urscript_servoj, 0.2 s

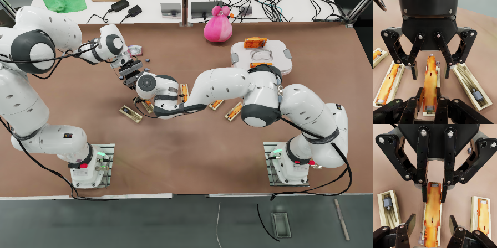R joints 72 52 -4 -73 -21 143 52, 325 239 85, 33 22 -92, 56 -83 0, 61. L joints -3 18 -18 -127 -28 118 144, 365 268 99, -52 -33 -79, -54 84 0, 24. Camera -233 21 1052, 38 -1 -93, -2 -100 0
servoj([1.2521, 0.9051, -0.0643, -1.2788, -0.3677, 2.5005, 0.9033]) # right
rq_move(71) # right
servoj([-0.0555, 0.3073, -0.3185, -2.2242, -0.4826, 2.0653, 2.5199]) # left
rq_move(183) # left

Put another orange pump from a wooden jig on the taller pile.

servoj([1.2538, 0.8927, -0.0665, -1.2937, -0.3713, 2.5023, 0.9104]) # right
rq_move(73) # right
rq_move(255) # left
